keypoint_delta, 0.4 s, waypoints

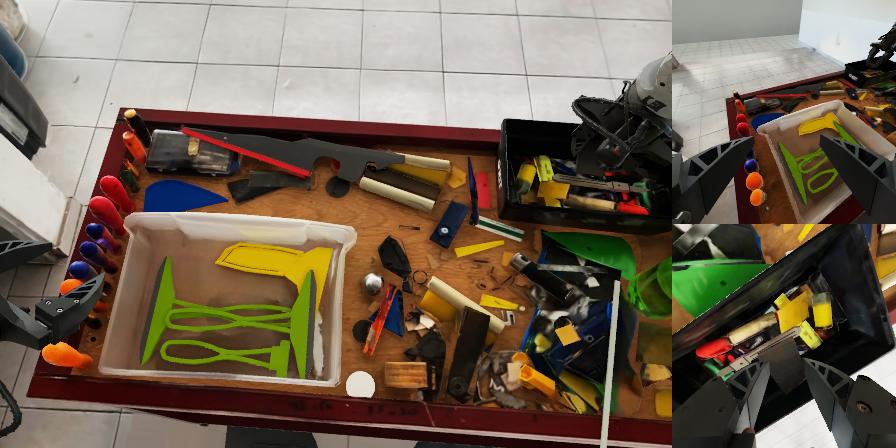R 402 649 428, -4 99 12, -78 -10 61, 37. L -305 523 195, 40 60 69, 87 -3 -48, 90. Camera 745, 0 90 43, 100 0 0

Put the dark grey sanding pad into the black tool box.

R505524500496498504506500496
